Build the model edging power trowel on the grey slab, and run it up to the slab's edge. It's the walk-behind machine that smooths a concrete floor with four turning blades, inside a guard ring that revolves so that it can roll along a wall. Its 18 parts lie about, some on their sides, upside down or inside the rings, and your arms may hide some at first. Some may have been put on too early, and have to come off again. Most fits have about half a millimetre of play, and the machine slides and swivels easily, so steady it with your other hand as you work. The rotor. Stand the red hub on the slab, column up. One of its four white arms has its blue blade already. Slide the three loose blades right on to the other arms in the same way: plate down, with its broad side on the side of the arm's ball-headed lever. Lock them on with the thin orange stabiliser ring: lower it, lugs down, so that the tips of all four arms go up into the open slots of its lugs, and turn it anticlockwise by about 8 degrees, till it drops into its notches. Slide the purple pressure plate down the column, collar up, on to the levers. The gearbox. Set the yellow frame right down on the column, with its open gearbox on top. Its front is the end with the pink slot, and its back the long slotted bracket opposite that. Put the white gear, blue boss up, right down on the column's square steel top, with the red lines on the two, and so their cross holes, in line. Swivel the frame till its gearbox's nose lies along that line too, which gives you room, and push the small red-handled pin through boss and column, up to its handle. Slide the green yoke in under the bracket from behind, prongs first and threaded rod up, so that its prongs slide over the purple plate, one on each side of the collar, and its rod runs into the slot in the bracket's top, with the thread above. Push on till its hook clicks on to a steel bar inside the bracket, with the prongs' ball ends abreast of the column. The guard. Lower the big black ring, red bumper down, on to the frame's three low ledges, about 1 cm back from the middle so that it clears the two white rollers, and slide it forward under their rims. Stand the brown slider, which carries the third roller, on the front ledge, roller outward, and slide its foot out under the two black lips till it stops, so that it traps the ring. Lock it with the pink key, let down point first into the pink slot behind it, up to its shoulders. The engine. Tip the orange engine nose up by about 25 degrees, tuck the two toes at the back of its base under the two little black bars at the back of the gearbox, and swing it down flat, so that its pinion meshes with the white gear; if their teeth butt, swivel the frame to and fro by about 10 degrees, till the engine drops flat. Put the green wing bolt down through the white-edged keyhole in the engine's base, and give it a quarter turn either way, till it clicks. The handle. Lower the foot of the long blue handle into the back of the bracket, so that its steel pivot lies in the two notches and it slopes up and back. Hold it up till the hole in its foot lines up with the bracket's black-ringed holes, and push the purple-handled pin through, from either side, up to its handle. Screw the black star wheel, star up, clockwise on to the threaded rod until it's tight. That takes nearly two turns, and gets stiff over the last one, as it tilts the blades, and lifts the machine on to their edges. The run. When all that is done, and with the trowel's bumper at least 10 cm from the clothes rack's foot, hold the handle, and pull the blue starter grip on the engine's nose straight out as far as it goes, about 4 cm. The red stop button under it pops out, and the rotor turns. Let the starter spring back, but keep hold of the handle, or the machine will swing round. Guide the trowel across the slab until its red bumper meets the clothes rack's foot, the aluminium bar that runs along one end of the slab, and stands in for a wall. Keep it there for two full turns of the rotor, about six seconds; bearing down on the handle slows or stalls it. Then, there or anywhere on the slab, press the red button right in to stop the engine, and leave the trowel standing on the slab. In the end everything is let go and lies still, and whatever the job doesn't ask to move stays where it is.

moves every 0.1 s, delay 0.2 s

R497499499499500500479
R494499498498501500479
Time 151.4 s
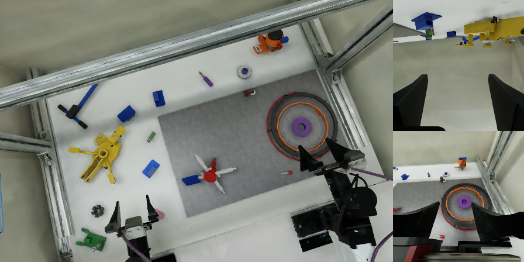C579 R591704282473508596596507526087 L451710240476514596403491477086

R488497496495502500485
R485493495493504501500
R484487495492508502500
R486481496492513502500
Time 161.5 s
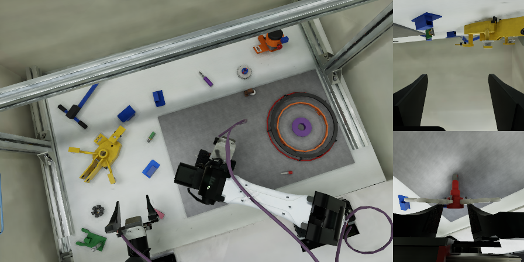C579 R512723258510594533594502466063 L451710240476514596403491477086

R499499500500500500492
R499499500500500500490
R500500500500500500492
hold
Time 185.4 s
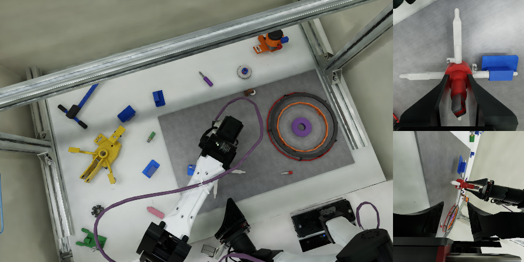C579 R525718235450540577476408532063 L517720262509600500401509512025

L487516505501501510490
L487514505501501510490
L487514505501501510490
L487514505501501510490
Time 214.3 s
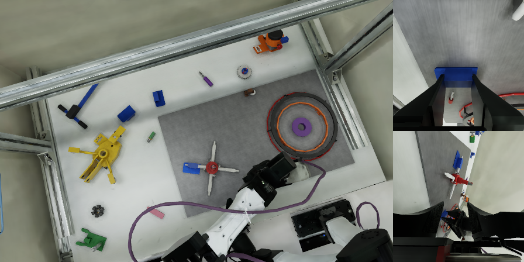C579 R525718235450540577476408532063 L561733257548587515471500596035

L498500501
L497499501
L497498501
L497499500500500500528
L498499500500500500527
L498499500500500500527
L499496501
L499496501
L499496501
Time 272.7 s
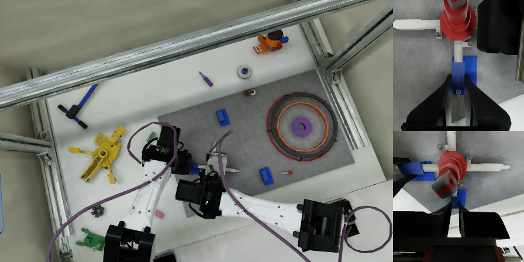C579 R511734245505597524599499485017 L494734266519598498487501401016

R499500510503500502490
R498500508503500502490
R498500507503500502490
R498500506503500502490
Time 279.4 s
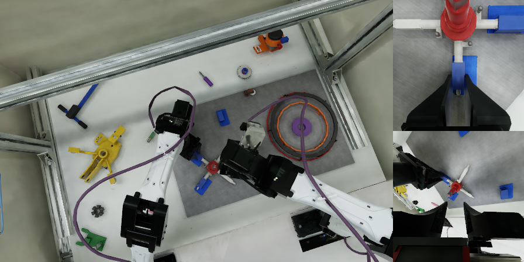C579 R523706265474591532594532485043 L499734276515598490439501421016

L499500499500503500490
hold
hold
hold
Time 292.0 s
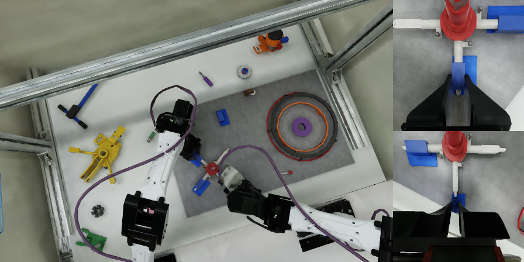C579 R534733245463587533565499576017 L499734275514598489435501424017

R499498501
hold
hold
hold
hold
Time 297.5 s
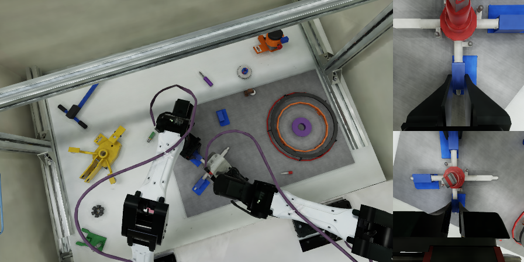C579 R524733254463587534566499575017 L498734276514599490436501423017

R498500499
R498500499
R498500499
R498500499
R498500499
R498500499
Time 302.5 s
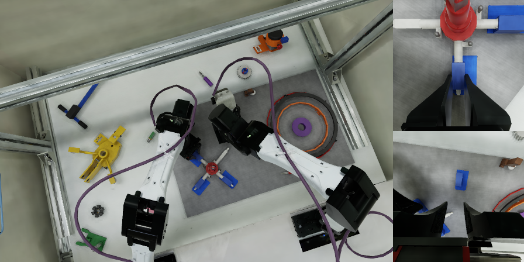C579 R524723297482588545593499538043 L498734276514598489435501424017

R498506526503508501500
R499506524503507500500
R499506523503507500500
R498505525503507501500
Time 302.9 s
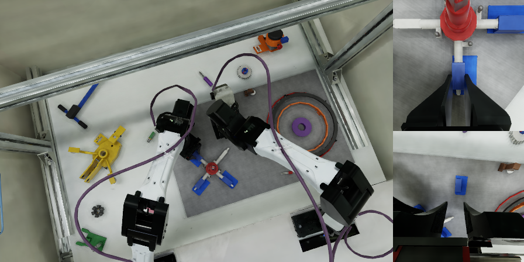C579 R523724301483587546594500534043 L498734276514598489436501424017

R498505523503507501500
R499504521503506501500
R499502518503505501500
R498501516503504501500
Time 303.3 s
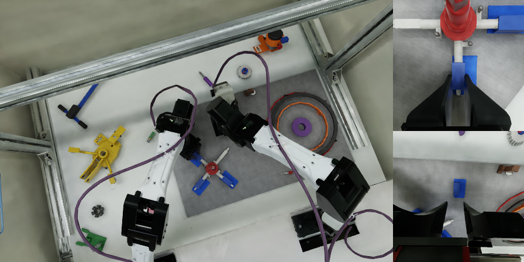C579 R523726303485587546595500532043 L498734276514598489436501424017

R498501516503504501500
R498501516503504501500
R499501515503504501500
R499501510502503500500
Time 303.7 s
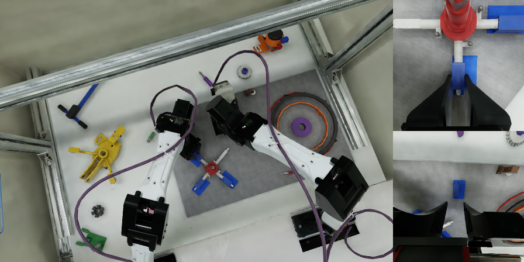C579 R523726304485587547595500530043 L498734276514598489436501424017

R499500505
R497498502
R498499500
hold
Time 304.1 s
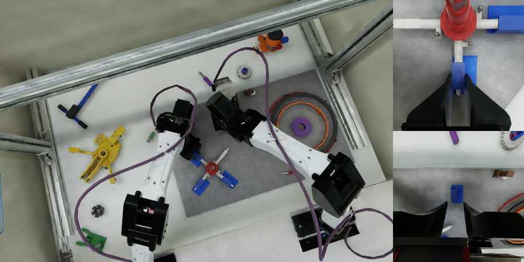C579 R523726308487586549596499527043 L498734275514598489436501424017

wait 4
R498505501
R496509504
R496509504
R496511505
R497509505499499501500
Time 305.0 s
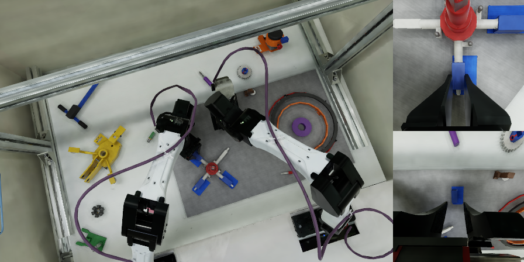C579 R523727308487586549596499527043 L498734275514598489436501424017

R497508506
R497508506
R498506505
R499506505
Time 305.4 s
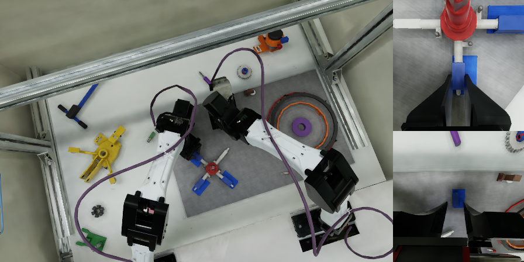C579 R522730309487586549596499527043 L498734275514598489436501424017

R499506505
R499506505
R500505504
R500504503
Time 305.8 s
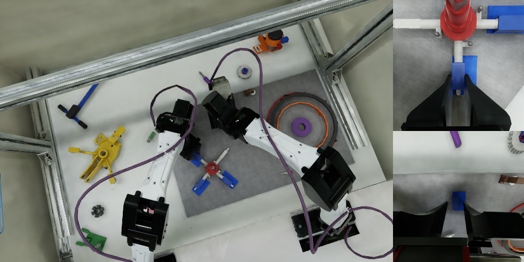C579 R521732311487586549596499527043 L498734275514598489436501424017

R500502502
hold
hold
hold
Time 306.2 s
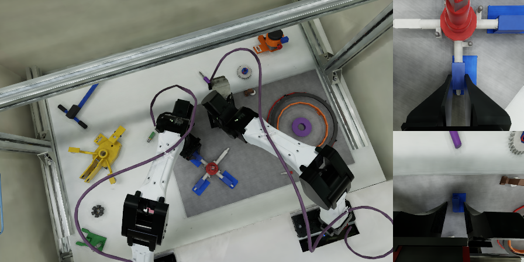C579 R521733311487586550596499526043 L498734275514598489436501424017

hold
hold
hold
hold
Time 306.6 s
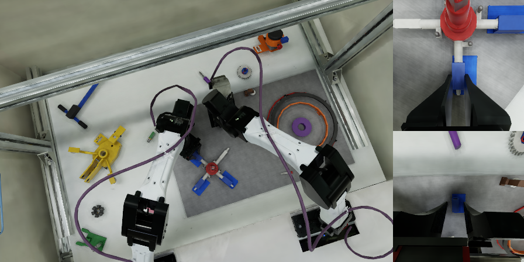C579 R521733312486586549596500527043 L498734275514598489436501424017

hold
hold
hold
R500500500500500500460
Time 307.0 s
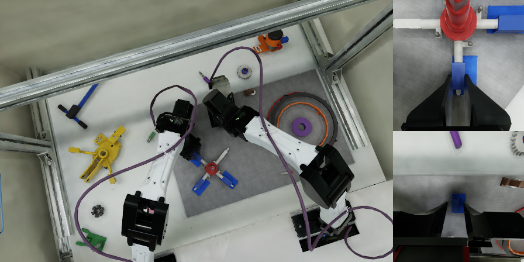C579 R521733312486586548596500528043 L498734275514598489436501424017

R500500500500500500460
R500500500500500500470
R500500500500500500484
R500500500500500500484
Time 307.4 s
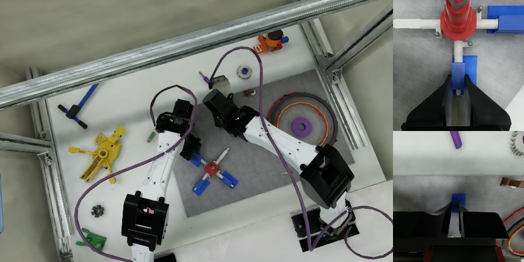C579 R521733312486586548596500528017 L498734275514598489436501424017

R500500500500500500484
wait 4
R500496500
R500493499
R501487499
R502482498
R503473496499496499490
R504464494499493499490
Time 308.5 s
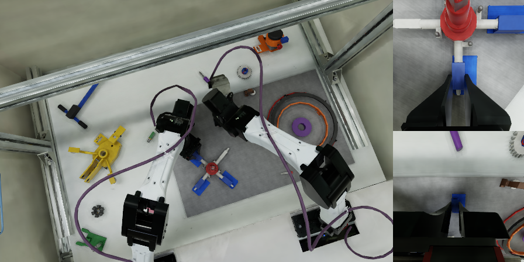C579 R520732312485586549596501528017 L498734275514598489436501424017

R506449491500486499490
R508435488500481499490
R509425486501476500490
R509420486502473501490
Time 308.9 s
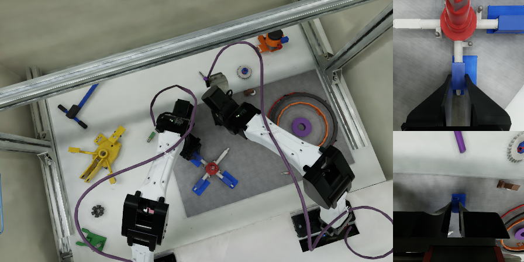C579 R520727311484587546594499535017 L498734275514598489436501424017

R510428483501471501490
R512439479499470499490
R512449477498469498490
R512454476498469498490
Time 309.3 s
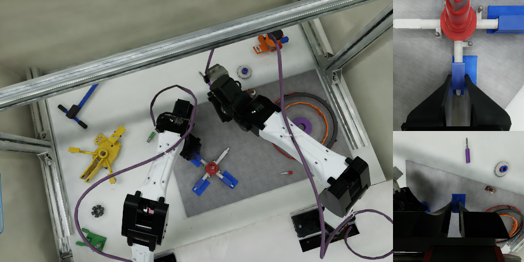C579 R520707311471586543583500556017 L498734275514598489436501424017

R512457475499469498490
R512457475500469499490
R512460475500469500490
R512463475500468500490
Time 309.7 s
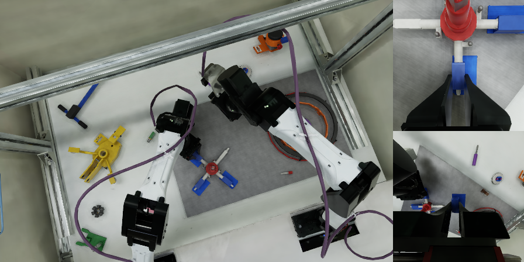C579 R522698308463587532565500576017 L498734275514598489436501424017

R512469475500468501490
R512474475499468501490
R511481475499468501490
R510484475499468501490
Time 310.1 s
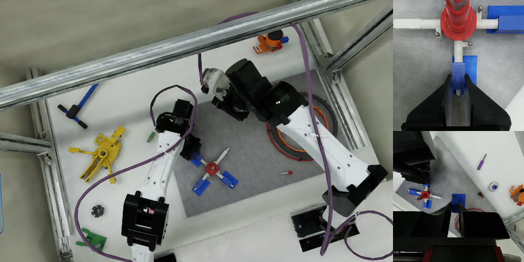C579 R523691305456587521541499591017 L498734275514598489436501424017

R509491475499468501490
R509497474498468500490
R509505475498468500490
R509510476498468501490
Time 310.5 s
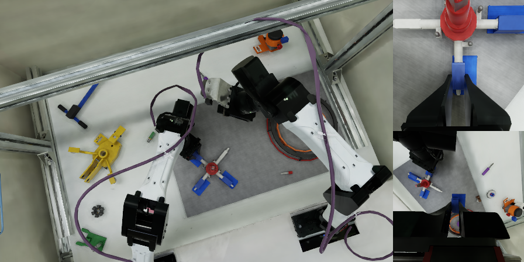C579 R525688301452587509514498599017 L498734275514598489436501424017

R509518476497468501490
R510526475496468500490
R510532474495468499490
R509535474495468499490
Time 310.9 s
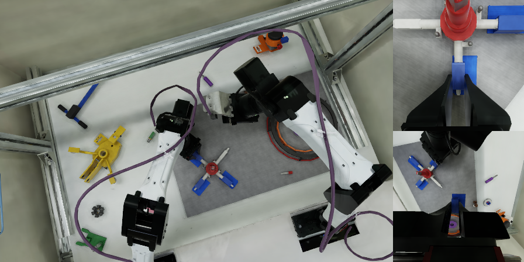C579 R527691298451587496486496599017 L498734275514598489436501424017

R508541474495469499490
R508547473494469499490
R508552474494471499490
R506552476494472500490
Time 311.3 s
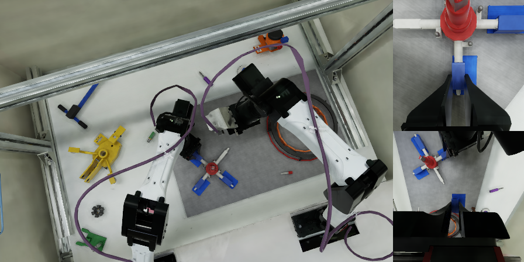C579 R529701294455588483458496591017 L498734275514598489436501424017

R503542479495477501490
R502539481495479501490
R502535481495482502490
R503533480495484501490
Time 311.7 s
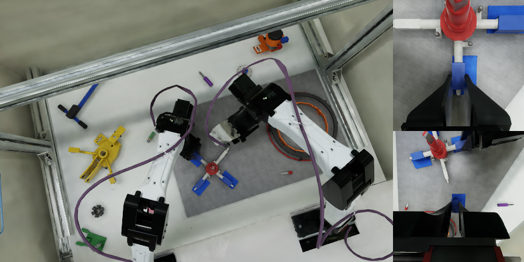C579 R531715292463589472438499578017 L498734275514598489436501424017

R503527480494488500490
R502522480494491500490
R502519481494493500490
R503519479493494499490
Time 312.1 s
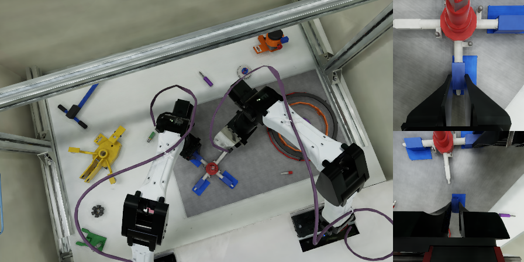C579 R532723291466589468428497570017 L498734275514598489436501424017

R502518479493496499490
R502517479493497499490
R502516478493498499490
R501513479492498499490
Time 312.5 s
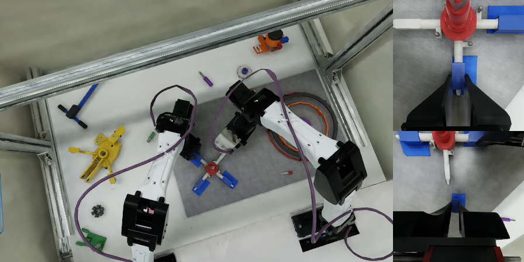C579 R532727291466589468425496566017 L498734275514598489436501424017

R501512479492498498490
R501513478492499498490
R502511478492499498490
R502508479493499499490
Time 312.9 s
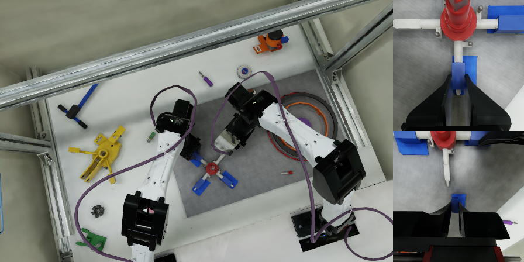C579 R531730291467589467425496566017 L498734275514598489436501424017

R504506479492499498490
R504506479492500498490
R505505478492500498490
R505505478492500498490
